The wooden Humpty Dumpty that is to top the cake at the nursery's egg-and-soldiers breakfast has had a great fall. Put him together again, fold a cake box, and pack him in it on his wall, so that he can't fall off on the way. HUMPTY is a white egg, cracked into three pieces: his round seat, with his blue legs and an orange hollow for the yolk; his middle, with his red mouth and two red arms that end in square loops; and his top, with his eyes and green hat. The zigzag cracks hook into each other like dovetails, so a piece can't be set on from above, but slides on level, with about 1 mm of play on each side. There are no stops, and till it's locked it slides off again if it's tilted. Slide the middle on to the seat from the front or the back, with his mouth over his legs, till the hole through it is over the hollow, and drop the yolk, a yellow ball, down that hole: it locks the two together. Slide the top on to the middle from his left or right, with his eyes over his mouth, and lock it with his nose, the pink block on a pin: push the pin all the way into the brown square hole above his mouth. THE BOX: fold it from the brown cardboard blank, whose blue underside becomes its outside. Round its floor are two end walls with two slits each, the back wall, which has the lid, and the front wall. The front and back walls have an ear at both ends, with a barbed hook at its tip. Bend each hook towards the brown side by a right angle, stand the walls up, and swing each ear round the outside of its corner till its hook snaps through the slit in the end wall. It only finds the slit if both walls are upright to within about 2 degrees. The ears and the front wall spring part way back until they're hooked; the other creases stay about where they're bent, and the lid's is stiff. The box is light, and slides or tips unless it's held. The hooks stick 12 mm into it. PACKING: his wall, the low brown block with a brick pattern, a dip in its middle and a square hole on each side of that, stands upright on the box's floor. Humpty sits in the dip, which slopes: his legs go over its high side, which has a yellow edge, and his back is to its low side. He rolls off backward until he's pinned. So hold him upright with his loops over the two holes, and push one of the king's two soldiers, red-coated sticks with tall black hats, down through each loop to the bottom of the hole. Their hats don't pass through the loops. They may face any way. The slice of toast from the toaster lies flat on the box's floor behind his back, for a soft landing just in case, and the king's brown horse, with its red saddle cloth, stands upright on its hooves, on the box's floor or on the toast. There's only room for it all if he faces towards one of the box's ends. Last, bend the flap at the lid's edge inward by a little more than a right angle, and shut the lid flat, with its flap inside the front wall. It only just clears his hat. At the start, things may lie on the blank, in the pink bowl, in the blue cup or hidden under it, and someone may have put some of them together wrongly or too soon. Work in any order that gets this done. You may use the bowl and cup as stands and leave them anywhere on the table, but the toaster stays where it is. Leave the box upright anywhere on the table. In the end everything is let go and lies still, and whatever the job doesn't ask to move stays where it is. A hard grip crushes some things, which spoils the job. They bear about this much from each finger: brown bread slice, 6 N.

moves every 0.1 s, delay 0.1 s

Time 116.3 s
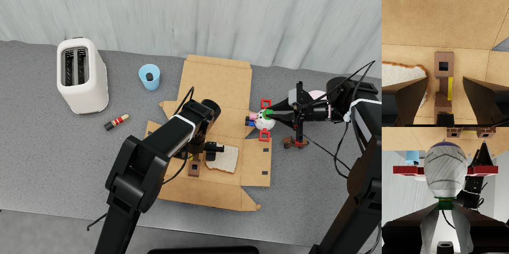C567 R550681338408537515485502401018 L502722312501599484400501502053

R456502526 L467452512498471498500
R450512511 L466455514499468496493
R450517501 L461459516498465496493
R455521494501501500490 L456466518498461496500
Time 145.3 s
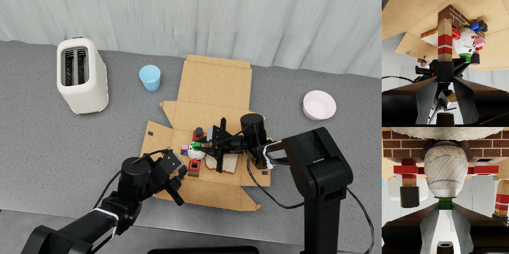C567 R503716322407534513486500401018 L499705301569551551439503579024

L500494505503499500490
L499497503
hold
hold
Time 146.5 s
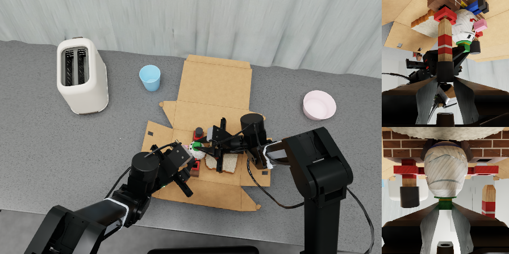C567 R503716322407534513486500401018 L506704307569546555439498579024

L508498505
L505499503
L503502502501500499490
L503505501
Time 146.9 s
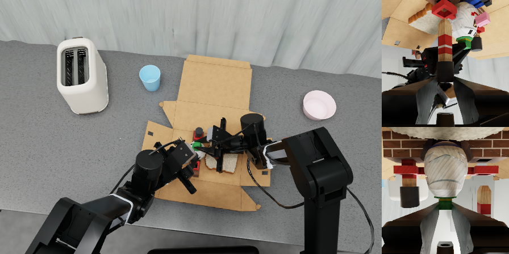C567 R503716322407534513486500401018 L508704309570545556439497579024

L503507501
L502505500
hold
hold
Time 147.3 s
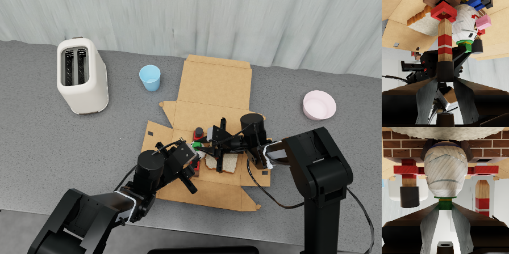C567 R503716322407534513486500401018 L508705310570544556439496579024

hold
hold
hold
L500503500
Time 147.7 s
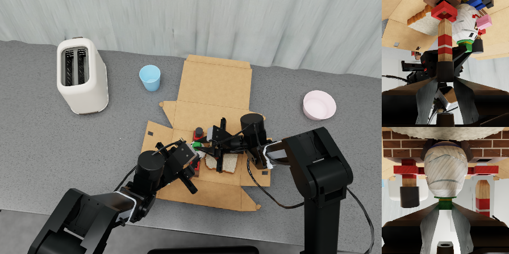C567 R503716322407534513486500401018 L509706310570544556439497579024

L500506500
L500506500
L500505500
L500506500
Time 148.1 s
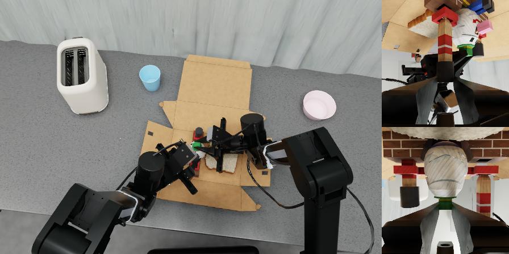C567 R503716322407534513486500401018 L509708310570544556439497579024

L500505500
L500505501
L500506501
L500505500
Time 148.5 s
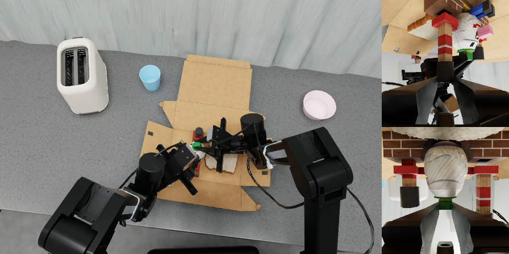C567 R503716322407534513486500401018 L509711310570544556439497579024

L500505500
L499506500
L499506500
L500505500
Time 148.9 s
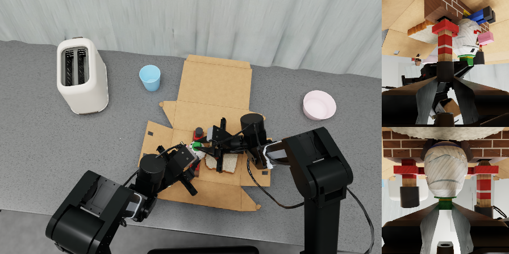C567 R503716322407534513486500401018 L509713309570544556439497579024

L500506500
L500505500
L500506500
L499507500
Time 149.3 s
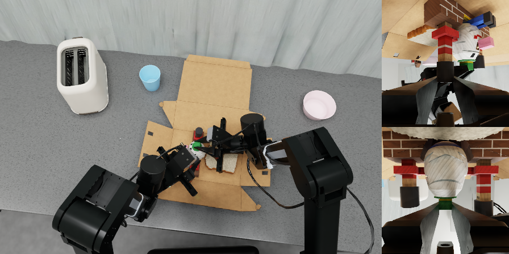C567 R503716322407534513486500401018 L509715310570544556439497579024

L499506500
L500505500
L500506500
L500506500
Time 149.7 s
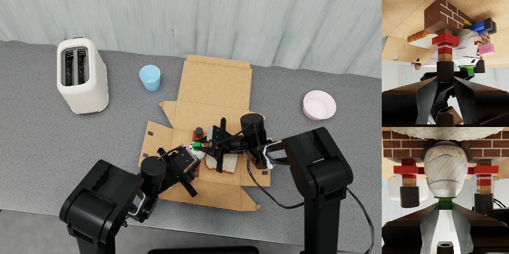C567 R503716322407534513486500401018 L509718309570544556439497579024

L500505500
L500506500
L500505500
L500503500
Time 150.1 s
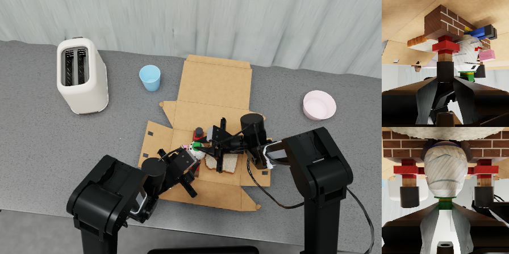C567 R503716322407534513486500401018 L509719310570543556439497579024

L499502500
L499502500
L499502499
L499503499
L499502500
L499502499
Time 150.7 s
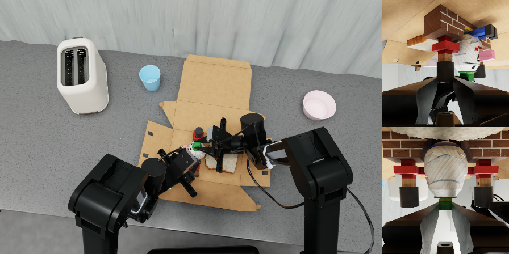C567 R503716322407534513486500401018 L509719310571543556439497579024

L499502499
L499502499
L499502499
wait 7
R499500500500500500514 L500501500499499500514
R500500500500500500512 L500501500499499500512
R500500500500500500509 L500500500500500499509
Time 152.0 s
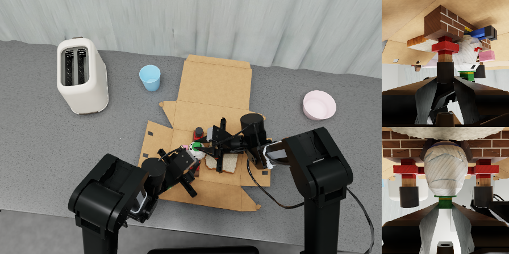C567 R503716322407533513486500401023 L508721309570545556438498579029

L503494502503501498500
L503493503503501498500
L502495502
R521494497497503499500 L484487490
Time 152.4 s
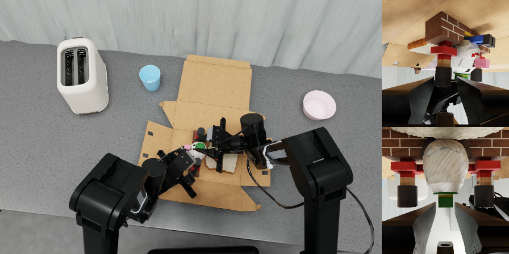C567 R503716322407533513487500401028 L508721309570545556438498579034

R543488493494506499500 L466478479500500499500
R549488491486513499500 L454476488496498501500
R544494489479519498500 L451479499492498502500
R538499489475522498500 L448483503488498503500
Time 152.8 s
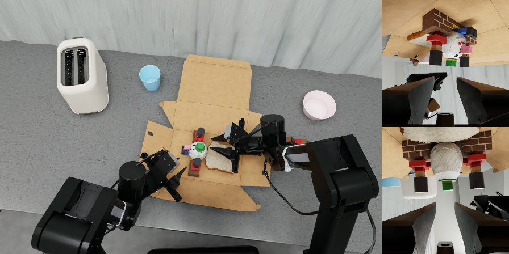C567 R519710320410537521472487405028 L492710307568544558435500576034

R540502492474524498500 L448485502486498503500
R540506492473525498500 L449487502484498502490
R540508491473525498500 L449487503483497502490
R541510490473525497500 L449489506480496501494
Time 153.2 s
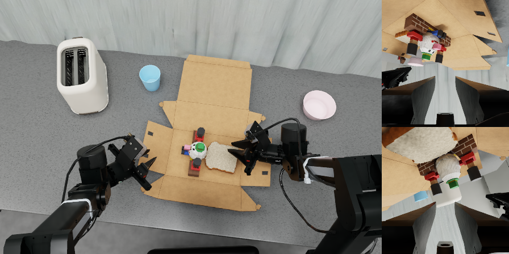C567 R534710318419548535445461426028 L471703310563556554430511570025

R541511489473525497500 L449491508478494501500
R541514489473524498500 L455501511473491499500
R541516488474524498500 L460507514469489498500
R541519488474524498500 L476520515467487497500
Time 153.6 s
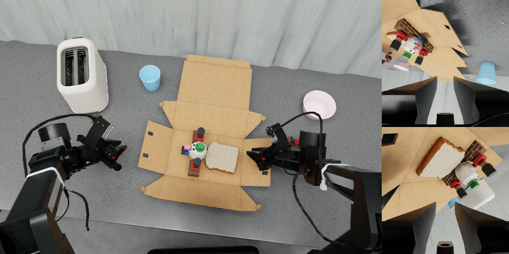C567 R549714316433563540426444462028 L451701317558570543422531555025

R540520488474524497500 L490530515467486496500
R540523488474525497500 L512540513470487495500
R541525488474525497500 L526544512475487495500
R526517492483516498500 L531538510481489495500
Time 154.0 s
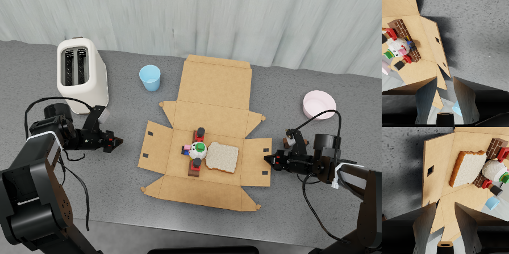C567 R564722312447577536419442505028 L454715323557579523419552527025

R511508495492506499500 L527531510487491497500
R502502498 L519522508491494498500
R502501499 L514517506494495499500
R502501499 L506509503496497499500
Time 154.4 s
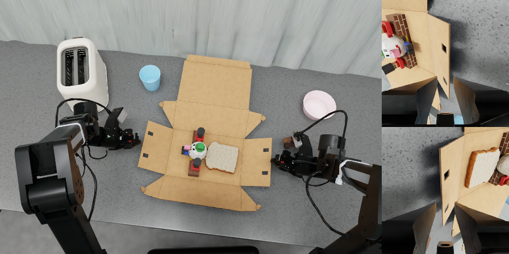C567 R567724312449579534419442513028 L462724326559579518419557514025

R502501499 L502504501
hold
hold
hold
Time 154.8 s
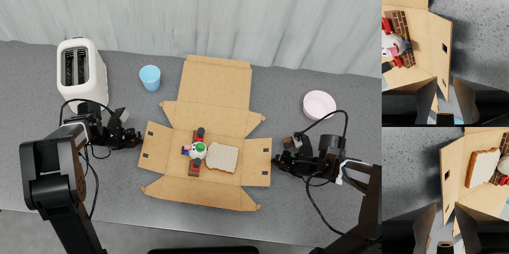C567 R567724311449580533419443514028 L463725327559579518419558511025

hold
hold
hold
hold
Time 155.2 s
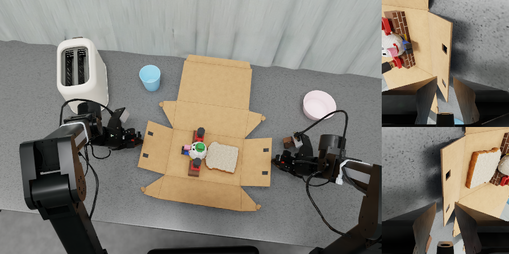C567 R567724311450580533419443514028 L463725327559579517419558510025

hold
R496507503 L504507502
R492514506 L509514503
R489517509 L513517504
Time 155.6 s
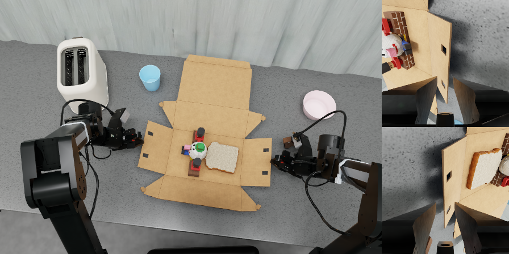C567 R566727312450580532419443514028 L464728327559579517419558510025

R489517510 L513518504
R488503508500502494492 L512505502502500507500
R488489506499502488492 L512491500503499513500
R486483505499501485495 L514482501504499516500
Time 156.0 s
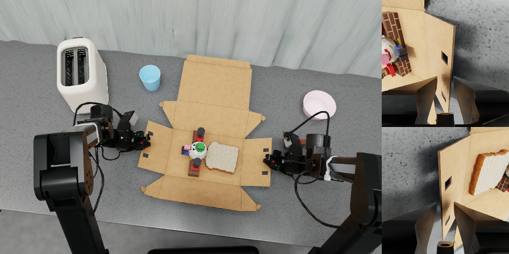C567 R562730314454583532416448514024 L468732327555582516416554511025

R484485502497501486500 L516482501505499515500
R480485503497501486493 L519484498504500515490
R478485504497501486493 L521484498504500514490
R476487504497501487491 L524486497504500514489
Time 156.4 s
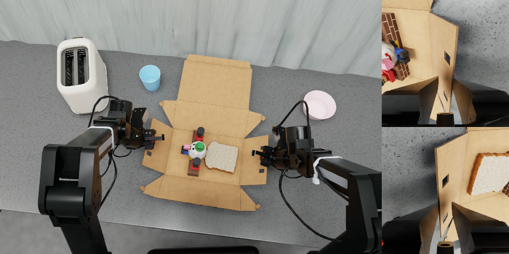C567 R557724315479593530405473516016 L473726327531593521405529513016

R474489503497501488494 L525489496503500514493
R474492503498501488500 L525491496503500513500
R474495503498500489500 L524493495503500512500
R475497503497500490489 L524494496503500511490
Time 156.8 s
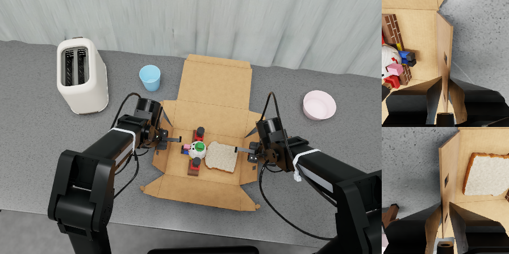C567 R550721317499596527401494516011 L479724326510597524401507514010

R476497502497501490489 L524495496502500510490
R485499500499501495500 L515497498501499506500
R497500497499501497500 L504498500501499502500
R499499498 L502496501
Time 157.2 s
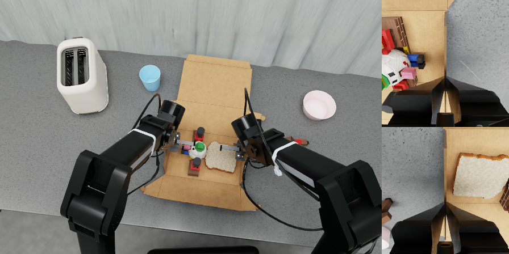C567 R544720318506596526401502516003 L485723325501597525401497515003

R499498498 L502495501
R499498499 L502495500501498499498
R499498501500498500499 L502496499501497499498
R498498505500495500499 L500496496502494499498
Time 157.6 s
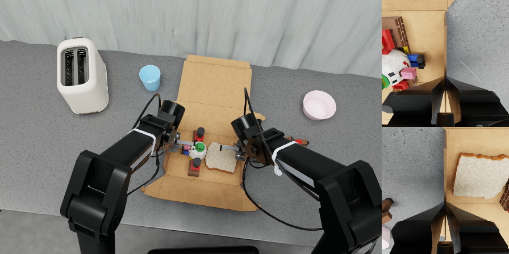C567 R544720318506597525401502515003 L485723324501597524401498515003

R498499508500492500499 L499496494502491499498
R497499509500491500499 L499496493502489500498
R497499510500491500499 L499496493502489500498
R497500507500493501499 L499497496502492500498
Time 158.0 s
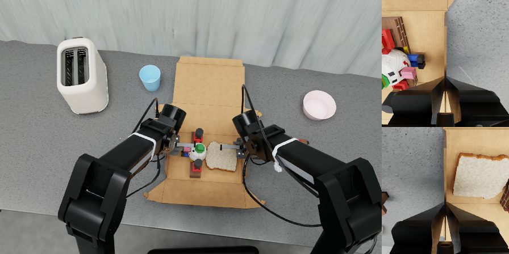C567 R544720321504597525400503505003 L484723320499597524400498504003

R497501504501496501499 L499498500502495500498
R497501503 L499498502502497500498
R497501503 L499498502502497500498
R496501502 L499498502502497500498
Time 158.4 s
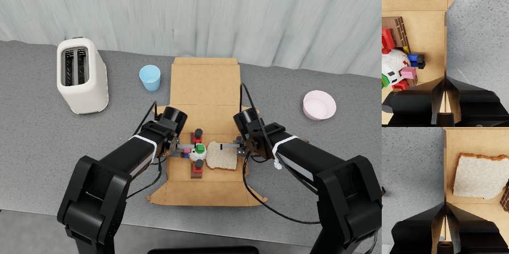C567 R544720322504597525400503502003 L484723320498597524400498501003

R496500501 L499498502502497500498
R496500501 L499498502
R496500501 L499498502
R496500501 L499498502
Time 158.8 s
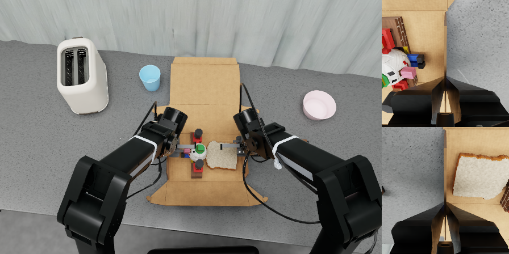C567 R544721322504597526400503501003 L484723320498597524400498501003

R497500500 L499498502
R498500500 L499498503
R498500500 L499498503
R498500500 L499498503
L500498503
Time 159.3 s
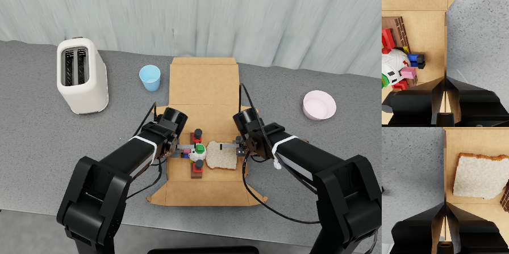C567 R544720322503596526400503501003 L484723319498597524400498500003

L500498503
L500498503
L500499503
L500499502
L500499502
L500499502
L501499502
L501499502
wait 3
R500500500499500500519 L500500501500500500518
R500500500499500500519 L500500501500500500518
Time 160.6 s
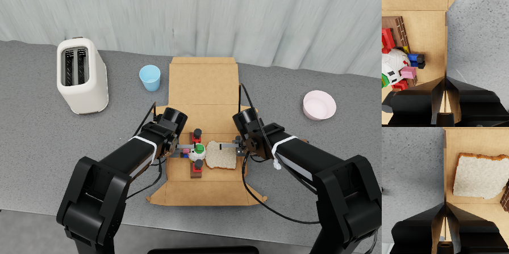C567 R543721322502596526400502502007 L484722321497596527400498496007

R502500500500498499513 L501501496498503500512
R505500502501499497500 L499506488495504501500
R505500502501499497500 L499506489495504501500
R505499502 L500504493497503501500
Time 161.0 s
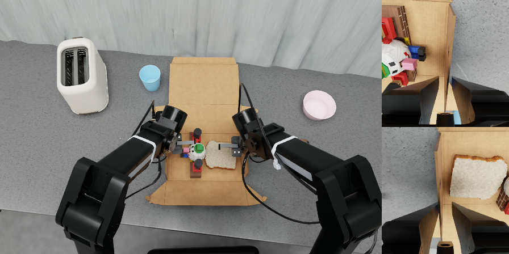C567 R542721322501597525400500502020 L484722322498596528400499496019

R503500501 L500503496
R502500501 L500502497
L500501499
R502479499500499501500 L497483503499503496506
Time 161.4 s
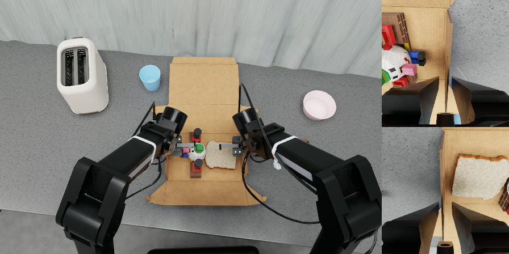C567 R543720322502597526400502501020 L484722320498597526400498498019

R502459497500498503500 L494465506499505492506
R506449507500495508506 L486469525500510483500
R510452516499493513506 L482485540500514476500
R515463525498489517500 L478503547499517472500
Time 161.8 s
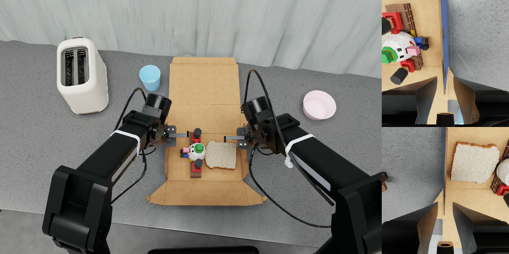C567 R545706325495596528400496498023 L480713327514596525401514505025

R517469532498486521500 L481509547500519471500
R516489536499483524500 L484513544501520471500
R517504537499482526500 L484517542501519472500
R514521534499483524500 L485523539500518474500
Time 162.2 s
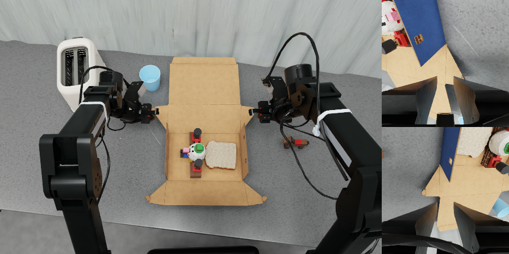C567 R555698342463590523407467483025 L470718348556581518418551526025

R511529531500484522500 L486527534499517475500
R507537526501487519500 L494517515499511484500
R506540522501489517500 L501505497498505492500
R504537517501491514500 L505495498501502496500
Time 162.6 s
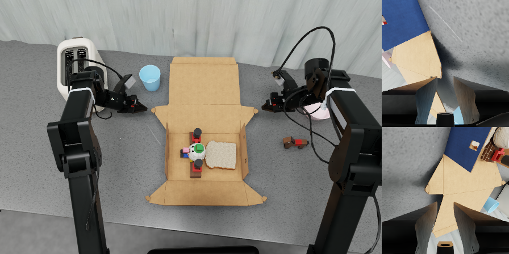C567 R560711353443581516419448472025 L465726357572569509433566535025

R502532513501493512500 L504496501501501497500
R499522508500495510500 L501498500
R498515506500496508500 L501498500
R497506502500497506500
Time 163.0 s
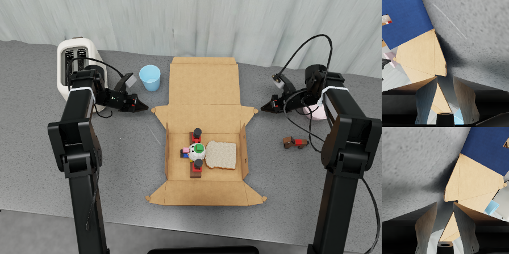C567 R563724358433574511428440466025 L466724357574567509435566537025

R496500499500499504500
R496497498500499503500
R496498499500500503500
R495497499500500503500
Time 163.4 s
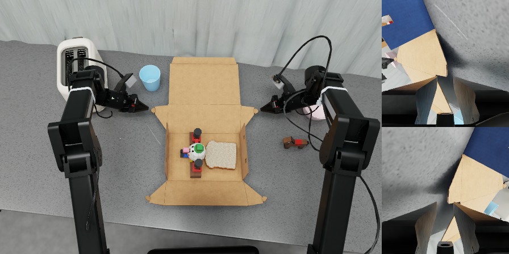C567 R563725358432573511429439465025 L466724357574566509436567537025

R496497499500500503500
R497498500
R498498500
hold
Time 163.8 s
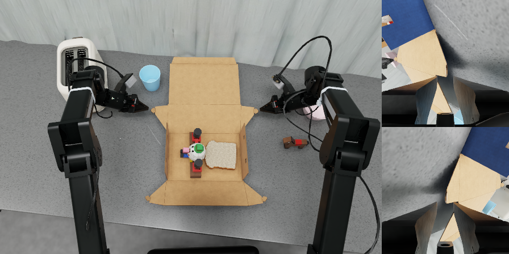C567 R562724358431571511430438465025 L466724357574566509436567537025

hold
hold
R495504500 L505504501500499502500
R493507500499501499500 L509507501500499503500
R492508501 L510507502500498504500
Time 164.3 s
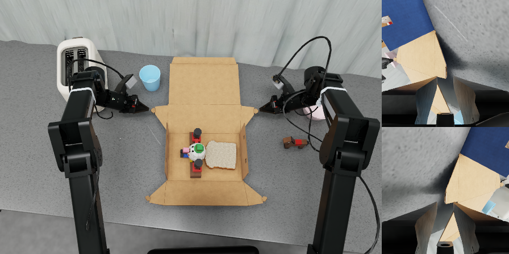C567 R560725358431571510430437466025 L468727356574567508435567535025

R496505501 L506500504501499504500
R498505501500502498500 L503499505502499503500
R498506501500502497500 L503501503501498503500
R497507502500501497500 L505503503501498504500
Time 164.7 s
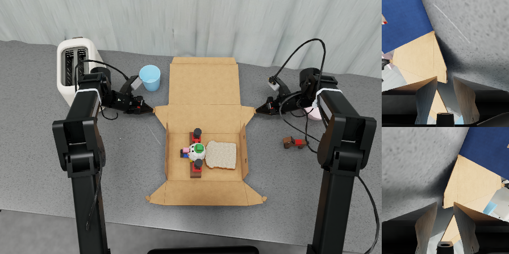C567 R558727358431572511430437467025 L470728356572569509433566535025

R497507502 L507502504501499504500
R498508501500502497500 L506502504501499504500
R500507500499502497500 L503501503501499503500
R500504501499501498475 L500499502501499502475
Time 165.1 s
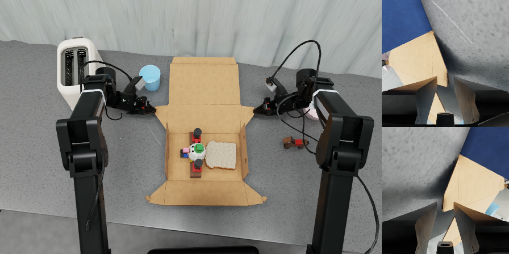C567 R557728358432573512428438468025 L472730357570571510431564534025

R501502501500500499475 L499498502501499502475
R502502501500500499488 L499497502501499502489
R502502500 L500497502
R502502500 L500497502
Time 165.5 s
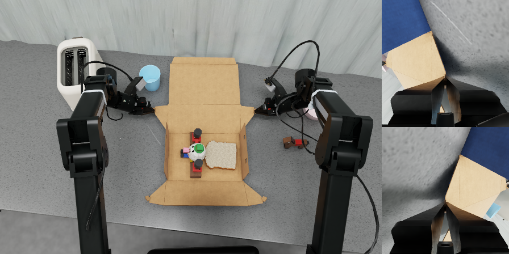C567 R557728358433573512428439467003 L472730357569572510430563534003

R502502501 L500497502
R502501501 L500497502
R501501500 L500498501
L500498501
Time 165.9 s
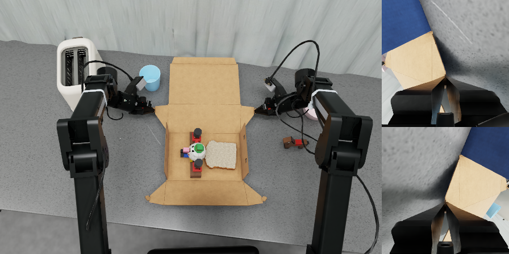C567 R557728358433573512428439468003 L472730357568572510429562534003

R501501500 L500499502
L499499501
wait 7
R501497496506501498499 L500496497506499501498
R500493492512502496499 L501492493512498502498
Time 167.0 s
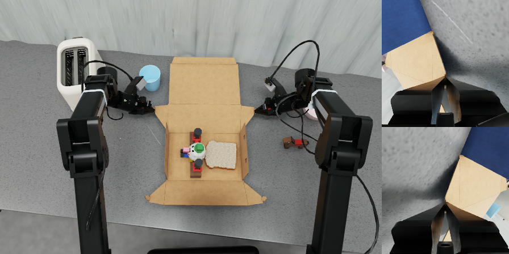C567 R557728358433573513428439467003 L472729357568572511429561535003

R499490492516503495499 L500490493516497503498
R499489493518503495499 L500491495518496504498
R498491493518502497499 L499493494518496503498
R498492493518501498499 L499494494518497502498
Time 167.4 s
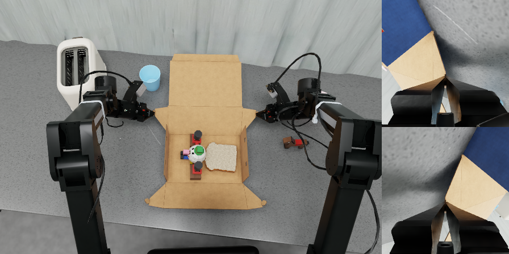C567 R557724353438572531423451459003 L473725352564571529426549545003

R498493492518500498499 L499495494518498501498
R498493492519500499499 L499495494518499500498
R498493492519499499499 L499495494518499500498
R498493491519498500499 L499495493518500500498
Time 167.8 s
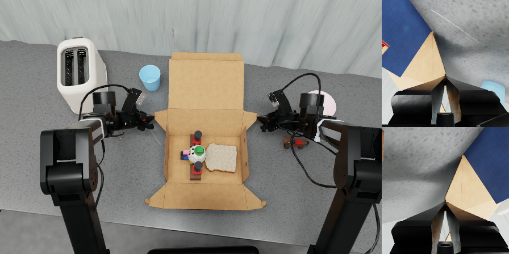C567 R557723349439565547422463450003 L473724348563563545424538553003

R498494490519498500499 L499496493519500499498
R498495490520498500499 L499496492519500499498
R498496489519498499499 L499497492519500499498
R498497488519499499499 L498498492518499500498
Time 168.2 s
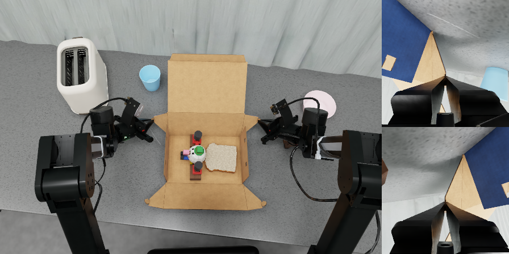C567 R557721345439552560422475442003 L473722344564551558425526561003

R498498488518499499499 L499499491518499500498
R498499488518498499499 L499500491518500500498
R497500487518498499499 L499501491518500500498
R497501486518499499499 L499501490518500500498
